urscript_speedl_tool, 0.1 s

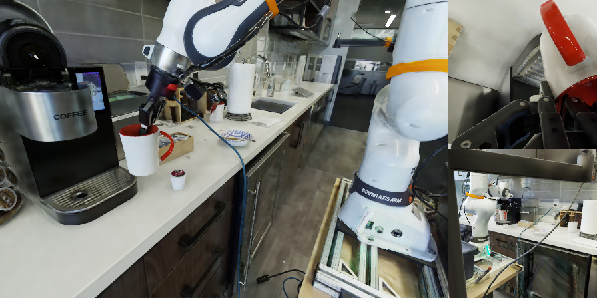R -197 201 540, -39 92 -1, -5 -3 -100, 8. Camera 376, 2 41 91, 100 -6 0

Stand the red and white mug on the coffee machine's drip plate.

speedl(in_tool([-0.071, -0.001, 0.059, 0.00, 0.00, 0.00]), a=5)
rq_move(255)
